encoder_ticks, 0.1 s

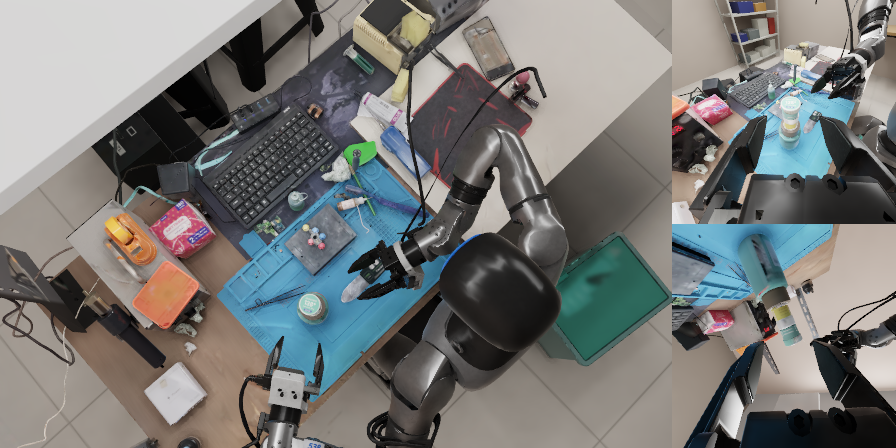R joints -89 -41 118 -36 -92 31 24, 176 93 158, 26 90 -34, -83 39 39, 53. L joints 25 49 66 -22 -42 31 -85, 161 244 221, 56 -75 -34, -80 -60 0, 58. Camera 122 203 1201, 15 -15 -98, -68 -73 0
1040,1581,3393,1641,1005,2401,2325,53,2335,2609,2796,1799,1566,2401,1083,58

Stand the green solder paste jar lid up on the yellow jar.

done
